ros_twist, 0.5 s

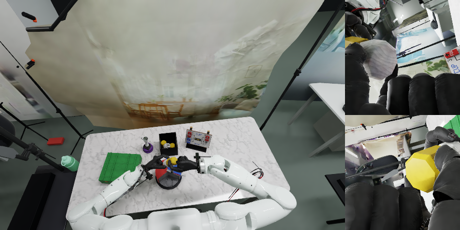R 340 -26 385, 51 59 -63, 21 -79 -57, 42, tips -2 -109 204, -2 -166 202, -9 -122 125, 3 -126 100, 12 -120 79. L 349 16 315, -42 -83 37, 84 -51 -18, 44, tips -30 111 221, -23 164 202, -22 124 120, -8 125 110, 5 126 101. Camera -46 -7 1296, 62 -4 -78, -10 -99 -3

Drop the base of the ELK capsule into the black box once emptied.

right_twist: {linear: {x: 0.014, y: -0.037, z: 0.033}, angular: {x: 0.03, y: 0.05, z: -0.04}}
right_gripper: {position: 0.029}
right_thumb: {thumb_x: 0.000, thumb_y: 0.000, thumb_z: 0.000}
right_index: {index_x: 0.000, index_y: 0.000, index_z: 0.000}
right_middle: {middle_x: 0.000, middle_y: 0.000, middle_z: 0.000}
right_ring: {ring_x: 0.000, ring_y: 0.000, ring_z: 0.000}
right_little: {little_x: 0.000, little_y: 0.000, little_z: 0.000}
left_twist: {linear: {x: 0.011, y: 0.035, z: -0.046}, angular: {x: 0.00, y: 0.00, z: 0.00}}
left_gripper: {position: 0.030}
left_thumb: {thumb_x: 0.000, thumb_y: 0.000, thumb_z: 0.000}
left_index: {index_x: 0.000, index_y: 0.000, index_z: 0.000}
left_middle: {middle_x: 0.000, middle_y: 0.000, middle_z: 0.000}
left_ring: {ring_x: 0.000, ring_y: 0.000, ring_z: 0.000}
left_little: {little_x: 0.000, little_y: 0.000, little_z: 0.000}
